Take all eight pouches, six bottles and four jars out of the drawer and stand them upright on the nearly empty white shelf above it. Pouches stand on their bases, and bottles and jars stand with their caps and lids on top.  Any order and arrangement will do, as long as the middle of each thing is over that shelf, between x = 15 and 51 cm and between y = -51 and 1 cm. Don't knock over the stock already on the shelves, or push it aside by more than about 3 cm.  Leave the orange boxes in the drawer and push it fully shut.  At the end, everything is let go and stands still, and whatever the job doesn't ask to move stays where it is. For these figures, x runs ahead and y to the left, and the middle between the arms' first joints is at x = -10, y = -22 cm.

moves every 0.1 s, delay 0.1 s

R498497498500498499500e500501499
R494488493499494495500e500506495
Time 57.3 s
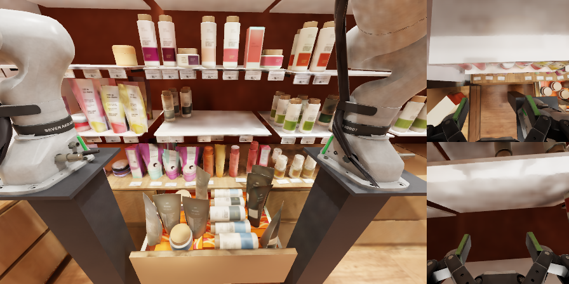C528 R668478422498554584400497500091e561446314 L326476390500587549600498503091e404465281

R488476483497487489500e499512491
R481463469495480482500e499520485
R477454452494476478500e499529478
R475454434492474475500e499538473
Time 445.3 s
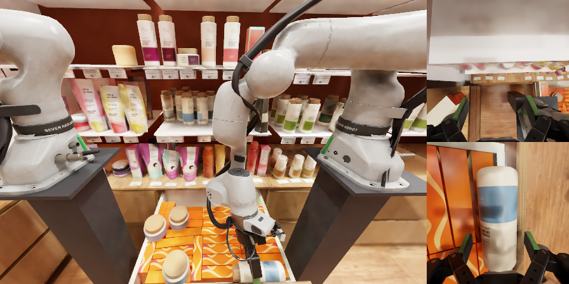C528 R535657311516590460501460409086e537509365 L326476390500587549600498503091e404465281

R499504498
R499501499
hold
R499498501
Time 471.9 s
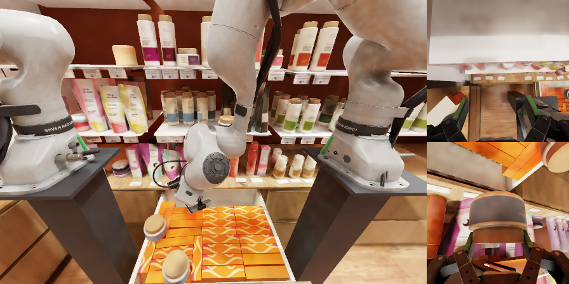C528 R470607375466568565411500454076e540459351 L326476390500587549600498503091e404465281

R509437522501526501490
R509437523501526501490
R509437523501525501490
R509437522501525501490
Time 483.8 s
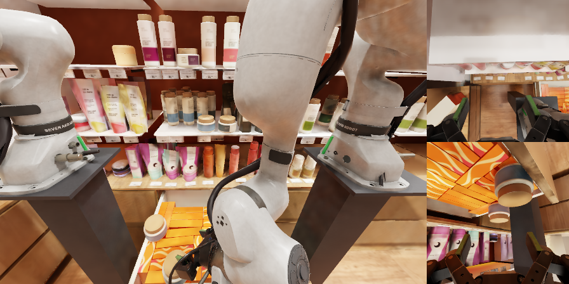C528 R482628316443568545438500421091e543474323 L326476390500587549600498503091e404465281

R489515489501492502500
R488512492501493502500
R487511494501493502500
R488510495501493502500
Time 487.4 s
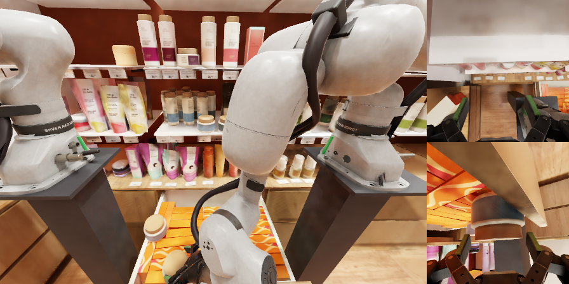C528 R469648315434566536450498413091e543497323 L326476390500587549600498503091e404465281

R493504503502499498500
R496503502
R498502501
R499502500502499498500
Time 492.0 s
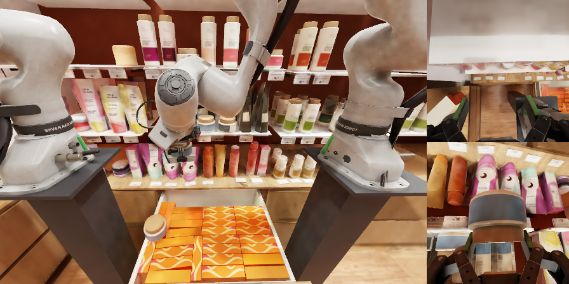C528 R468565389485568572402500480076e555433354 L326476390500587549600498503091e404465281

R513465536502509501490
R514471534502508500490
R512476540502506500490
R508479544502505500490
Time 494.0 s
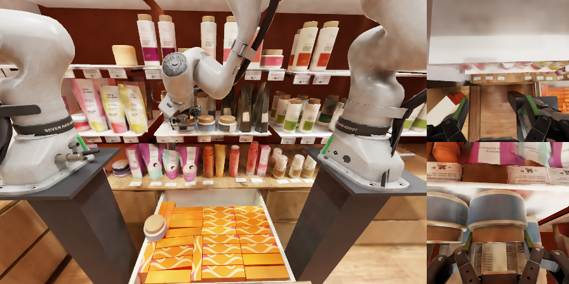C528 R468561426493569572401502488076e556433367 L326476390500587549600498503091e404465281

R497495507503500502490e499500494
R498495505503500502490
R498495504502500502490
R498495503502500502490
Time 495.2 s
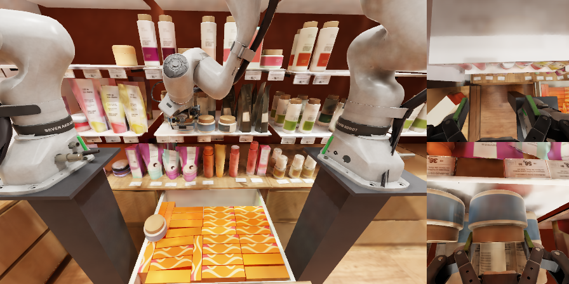C528 R467560428491567574401500488076e555434366 L326476390500587549600498503091e404465281

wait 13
R502500500
R502500500
R502500500
R502504501
R502508503
R501507503
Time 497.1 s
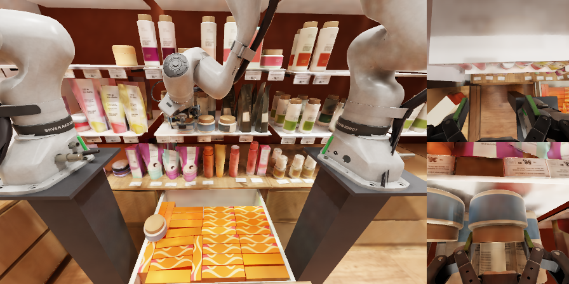C528 R468560428491567574401500488076e555433366 L326476390500587549600498503091e404465281

R500507502
R498506501500500500515
R497506500500500500515
R497506500500500501515
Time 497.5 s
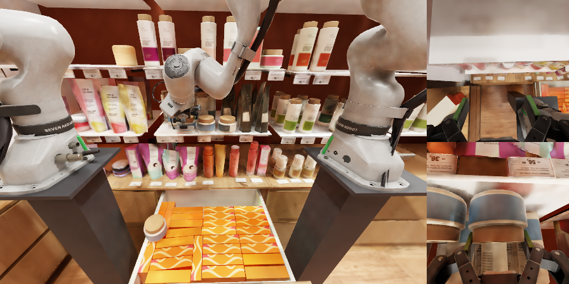C528 R468560429492567574401500488078e555433366 L326476390500587549600498503091e404465281

R497506500500500501512
R497506499
R498506499
R498506499
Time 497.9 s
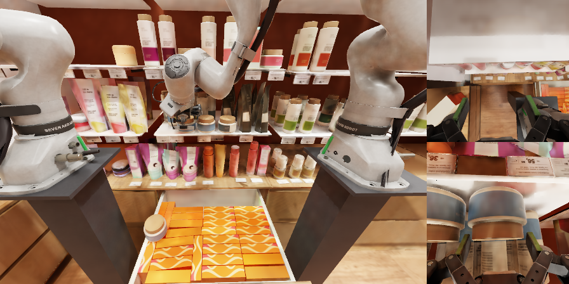C528 R468560429491567574401500488090e555433366 L326476390500587549600498503091e404465281

R498506499
R498506499
R498505499
R497504499
R498489486
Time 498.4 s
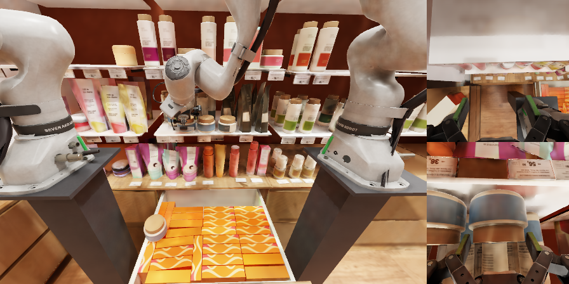C528 R468561429491567574401500489090e555434366 L326476390500587549600498503091e404465281

R500475473
R504469461
R510464454
R517464451
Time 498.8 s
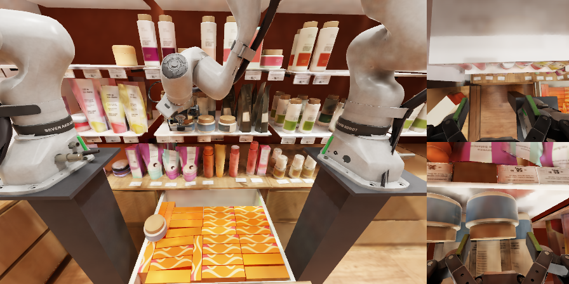C528 R464557421488566574401498486090e556432364 L326476390500587549600498503091e404465281

R521472464499503498500
R522481464499502497500
R521489463499501497500
R520493466499500497500
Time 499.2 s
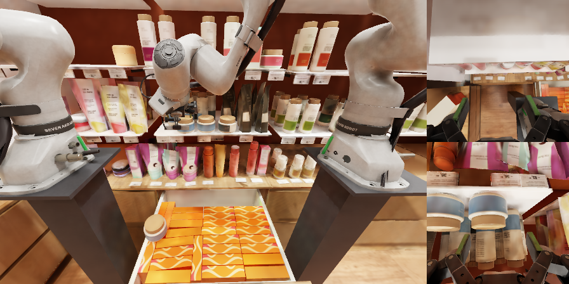C528 R465553409487566574401498484090e559429359 L326476390500587549600498503091e404465281

R515505466499498498500
R511515469499496498500
R506524471499494498500
R504520480500495498500
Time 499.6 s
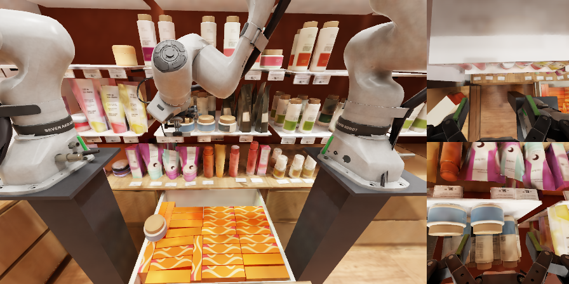C528 R465556399484566573402499479090e559429357 L326476390500587549600498503091e404465281

R500526482500493499500
R495531482500492499500
R491536478500490499500
R492530482500492499500
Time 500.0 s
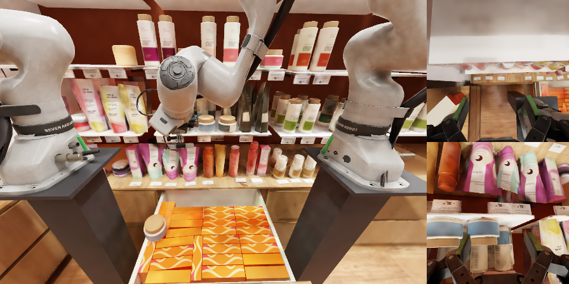C528 R464565393478567571404500471090e555433355 L326476390500587549600498503091e404465281

R490531480500492499500
R488532479500491500500
R486535477500490500500
R489529481500492500500
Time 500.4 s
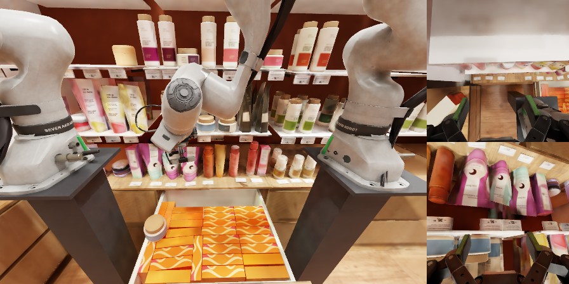C528 R462575387472567569407500462090e551439353 L326476390500587549600498503091e404465281

R489531480500492500500
R488532478500491500500
R487535475500490500500
R489529480500492500500
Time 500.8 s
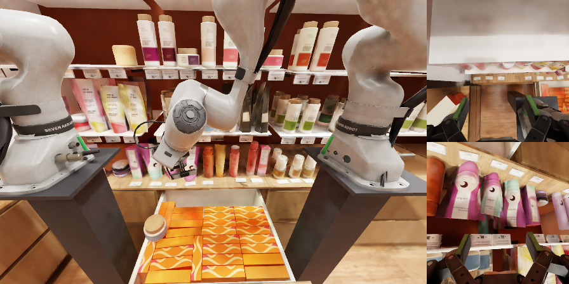C528 R459585381466567566411500454090e546445350 L326476390500587549600498503091e404465281

R489531479500491500500
R488532477500491500500
R488535474500489500500
R490528479500492500500
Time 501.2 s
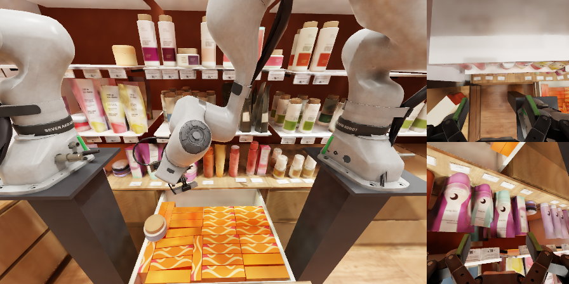C528 R456595374460567562416500445090e543453347 L326476390500587549600498503091e404465281

R490530478500491500500
R490531476500491501500
R489534472500489501500
R491528477500492501500
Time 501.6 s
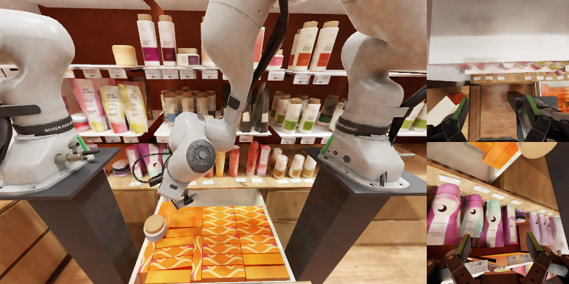C528 R454604367454567558422500437090e540461345 L326476390500587549600498503091e404465281

R492530475500491500500
R491531474500490500500
R491533471500489500500
R492527476500492500500
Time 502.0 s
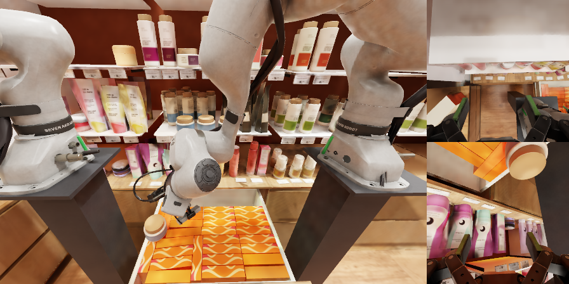C528 R453614359448567553429501430090e538469342 L326476390500587549600498503091e404465281

R493529475500491501500
R492530474500490501500
R492531474499489501500
R493527478499491500500
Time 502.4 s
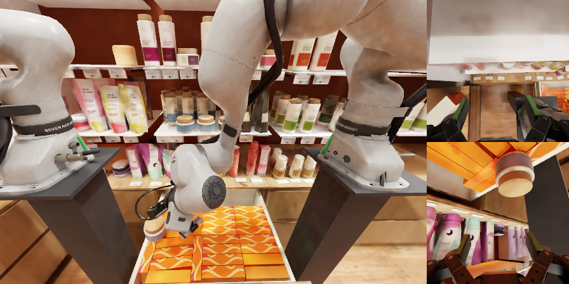C528 R452623352443567548436501423090e537477339 L326476390500587549600498503091e404465281

R492525483499491500500
R490521489500492500500
R490518492500493501500
R490515494500494501500
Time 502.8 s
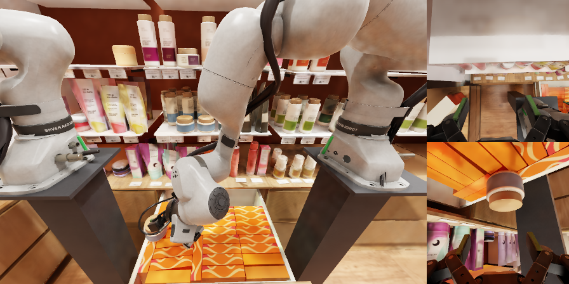C528 R451631348439567542443501418090e537484338 L326476390500587549600498503091e404465281

R492512496499495501500
R492510497499495500500
R493508498499496500500
R493507499499496500500
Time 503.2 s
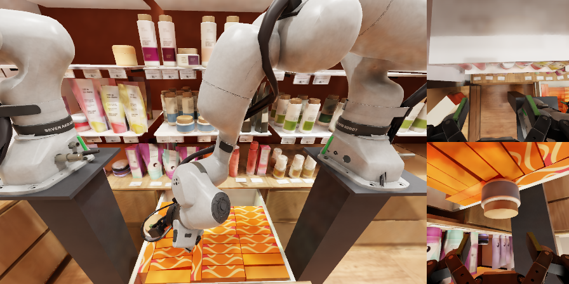C528 R450635346437567539448501415090e536489338 L326476390500587549600498503091e404465281

R493507499499496500500
R493505500
R494503501
R495500502
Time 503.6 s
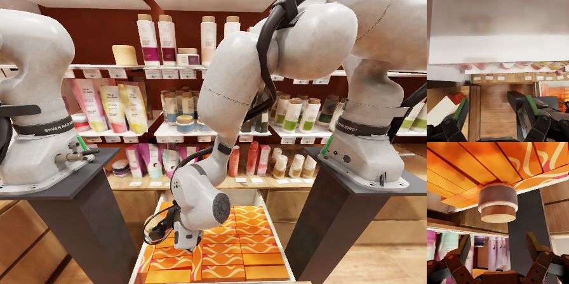C528 R449637346435567537451500413090e536491338 L326476390500587549600498503091e404465281

R495498502
R496497502
R496497502
R497498502
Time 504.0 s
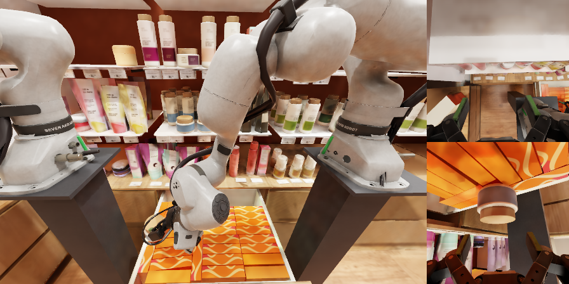C528 R448638346435567536451500413090e536492339 L326476390500587549600498503091e404465281

R498498501
hold
hold
hold
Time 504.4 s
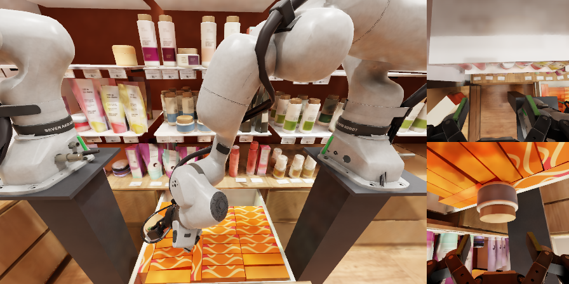C528 R448637346435567536451500413090e536493339 L326476390500587549600498503091e404465281

hold
R497506501
R493514503
R490521506
R488527508
R487529509
R486527508
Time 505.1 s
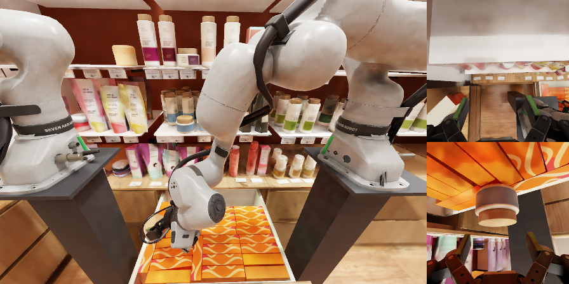C528 R445642348435567536451499413090e536498341 L326476390500587549600498503091e404465281

R487523506
R487517504
R489512503
R489509503
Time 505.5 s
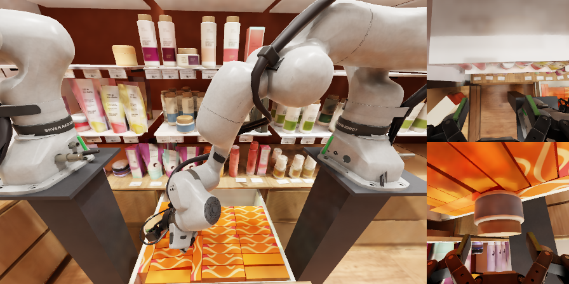C528 R442647350434567535452499412090e537505344 L326476390500587549600498503091e404465281

R490508504
R491508504
R492508505
R495508503
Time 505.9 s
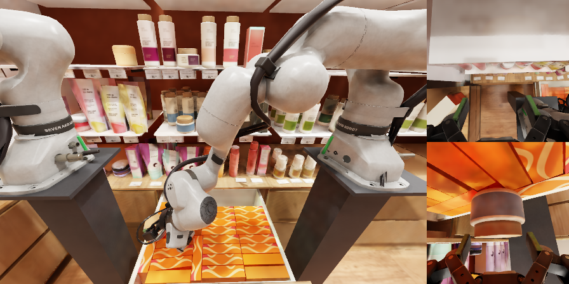C528 R439647351434566535453499412090e537508345 L326476390500587549600498503091e404465281

R498507502
R499506500
R500505500
R500505500
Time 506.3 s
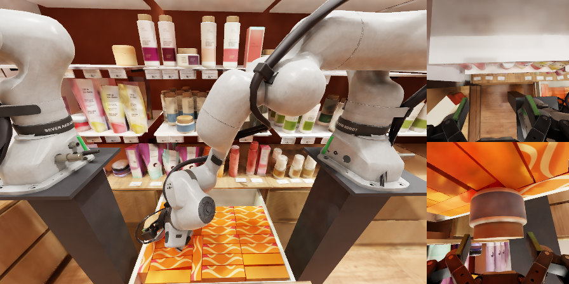C528 R438648352434566535453499412090e538510346 L326476390500587549600498503091e404465281

R501505500
R501504500
R501503501
hold
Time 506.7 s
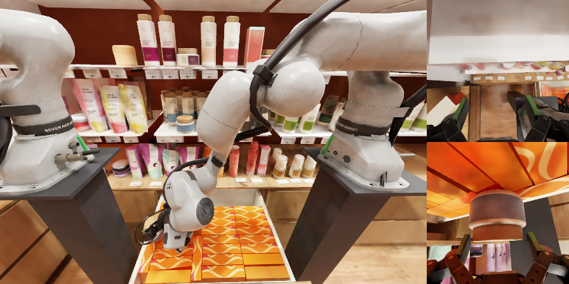C528 R439649351435567536451499413090e538511346 L326476390500587549600498503091e404465281

hold
hold
hold
hold
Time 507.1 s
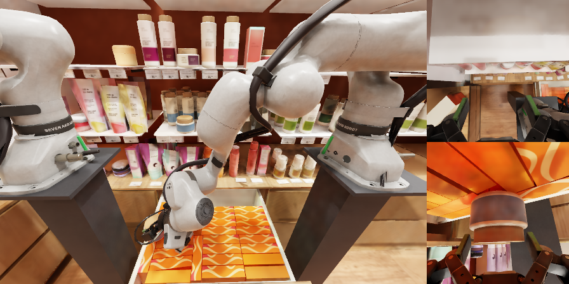C528 R439649352435567536451500413090e538511347 L326476390500587549600498503091e404465281

R500499500501500500460
R500499500501500500460
R500499500501500500460
R500499500500500501460
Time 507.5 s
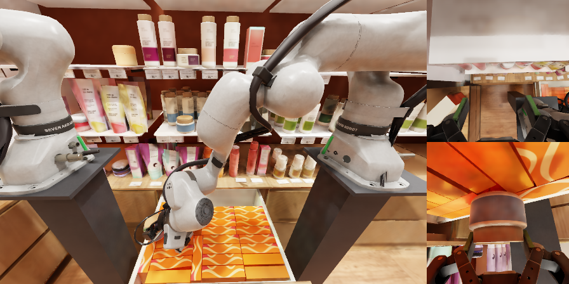C528 R439649352436567536451500413076e538511347 L326476390500587549600498503091e404465281

R500499500500500501460
R500499500500500501460
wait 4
R500485500
R500470500
R502449506500503500490
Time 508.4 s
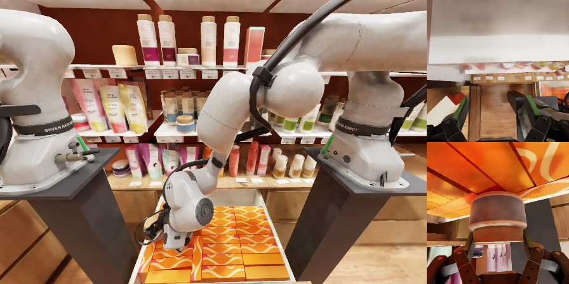C528 R439649351436567536451500413076e537508346 L326476390500587549600498503091e404465281

R503429512501507500490
R505415523501512500490
R508429521501511500490
R515430527501515499490
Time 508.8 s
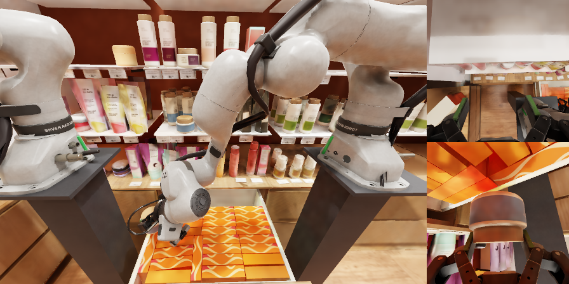C528 R436633354437566540445499417076e536496346 L326476390500587549600498503091e404465281

R520431532501518498490
R521426537501521498490
R521419539501521498490
R518435529501515498490
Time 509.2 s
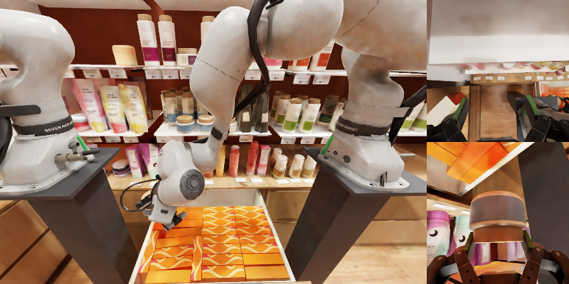C528 R439617363446566552430498429076e535479346 L326476390500587549600498503091e404465281

R518434530501515497490
R520433532501516497490
R520427536501519497490
R519421537500520497490
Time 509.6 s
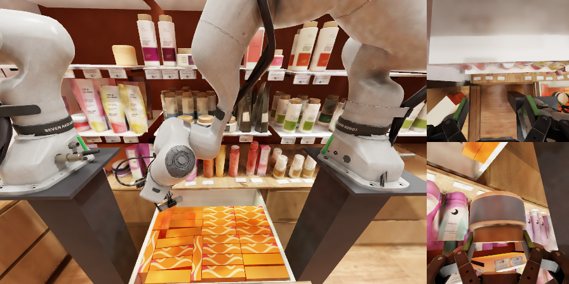C528 R441600372455566561419498442076e538465348 L326476390500587549600498503091e404465281

R519417537499521497490
R517436525499514497490
R517437525499514498490
R519437526499516498490
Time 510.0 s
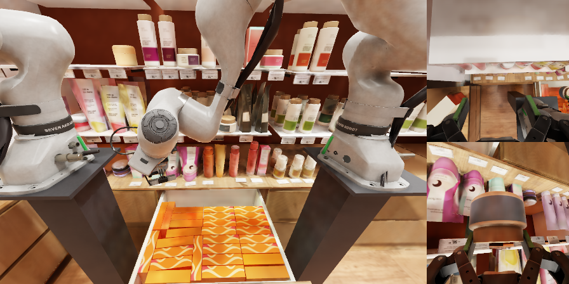C528 R443582381467566568410498457076e542452351 L326476390500587549600498503091e404465281

R519431531499518497490
R516425534499519498490
R512434538498515498490
R509446541498511499490
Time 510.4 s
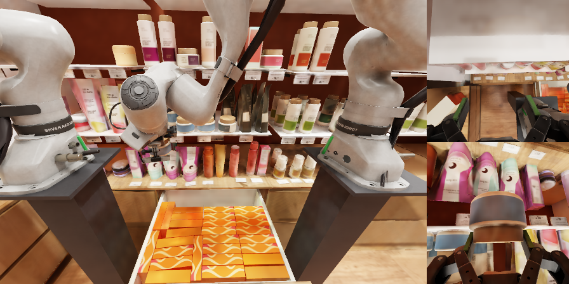C528 R446564391481565573403499476076e546445354 L326476390500587549600498503091e404465281

R507464532498507498490
R504479535498504498490
R501487537498501498490
R497490535
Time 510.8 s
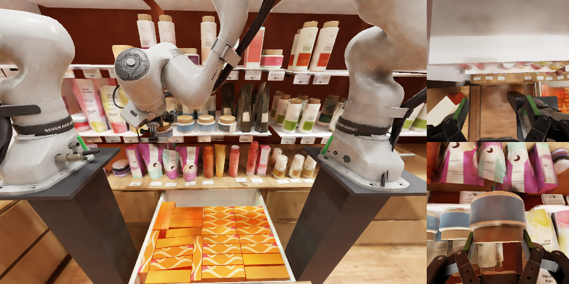C528 R447558402486566574402500482076e549441359 L326476390500587549600498503091e404465281

R492490540
R487490543
R485490541
R483492538
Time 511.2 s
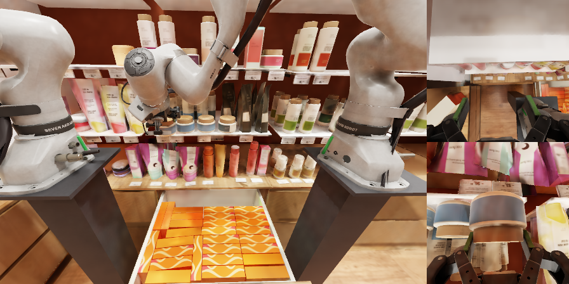C528 R448557414488567574401500484076e549441363 L326476390500587549600498503091e404465281

R483495532
R483497527
R484497523
R485496519
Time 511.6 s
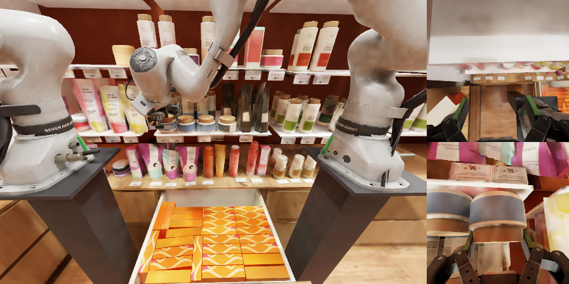C528 R446557422488567573401500484076e548442366 L326476390500587549600498503091e404465281

R486498515
R487499511
R487501510500497501490
R487502509500497501490
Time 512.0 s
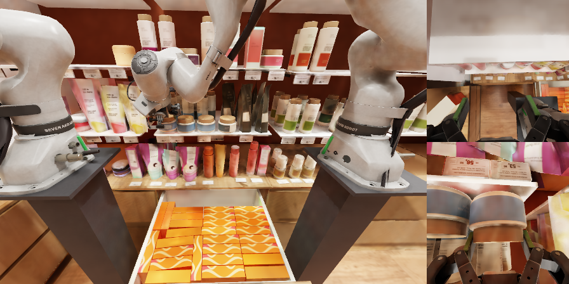C528 R446559425489567573401501484076e547444368 L326476390500587549600498503091e404465281

R487502510500497501490
R487501510500497501490
R487498509500497501490
R487495508500497501490
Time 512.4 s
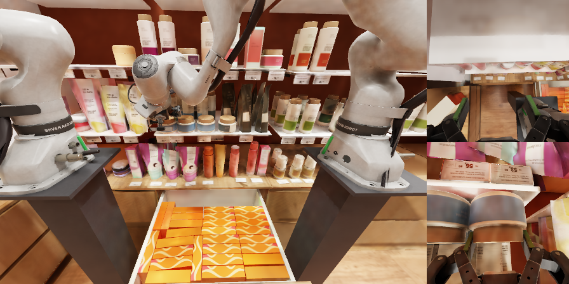C528 R446561426489567573401501484076e546445368 L326476390500587549600498503091e404465281

R488495506500497501490
R488495506500497501490
R489495505500497501490
R489495505500497501490
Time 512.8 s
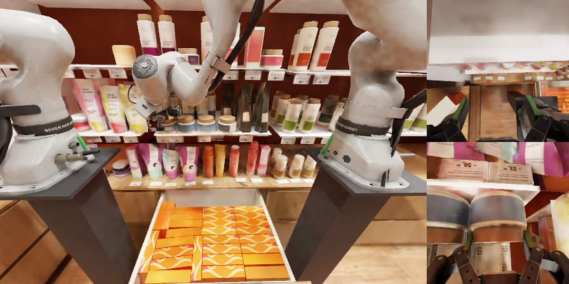C528 R445561426488567573401501484076e546446368 L326476390500587549600498503091e404465281

R490495505500497501490
R493496504
R496497503
R498499501
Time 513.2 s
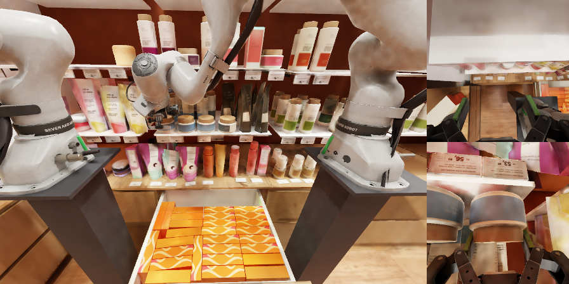C528 R443560427486567573402500482076e546446369 L326476390500587549600498503091e404465281

hold
hold
hold
hold
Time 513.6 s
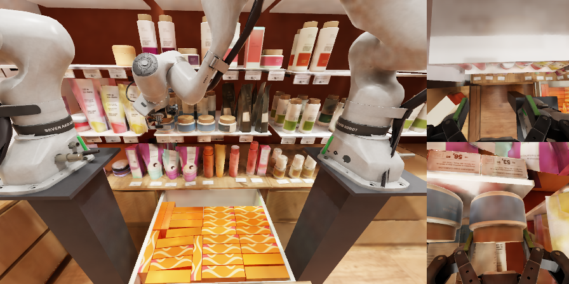C528 R442560428486567573402500481076e546447369 L326476390500587549600498503091e404465281

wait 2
R501502499
R501506499
R501506499
R501505500
R500503500500501500515
R500501500500501501515
R500501500500501501515
